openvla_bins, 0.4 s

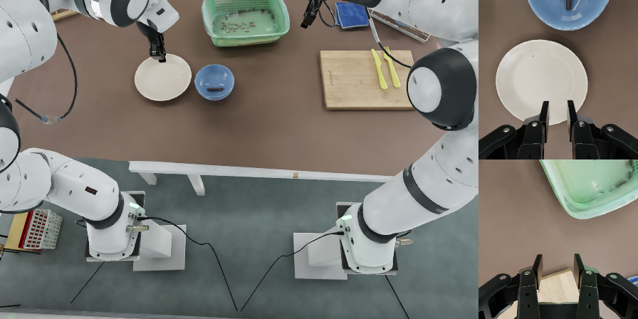R 211 -441 976, -14 27 95, 31 -90 31, 41. L -232 -311 929, -2 36 93, 6 93 -36, 22. Camera 923, 0 -37 -93

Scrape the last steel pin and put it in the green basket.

128 128 128 128 128 128 117 128 128 128 129 127 129 63
